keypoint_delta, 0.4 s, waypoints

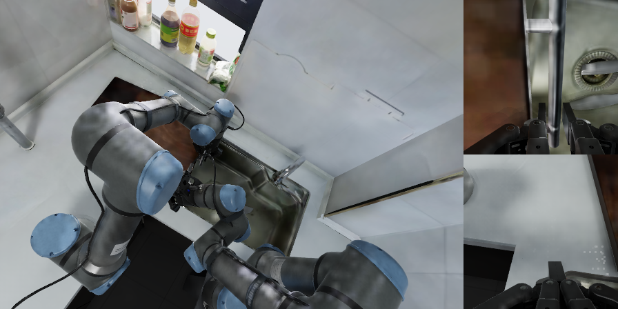R 21 895 250, -61 76 21, 32 -1 95, 0. L 163 998 455, -6 97 -22, 95 -1 -30, 18. Camera 1210, 26 87 42, 96 -28 0

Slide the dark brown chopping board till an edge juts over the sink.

R589434464510509496506509488 L489499469496502504498502508
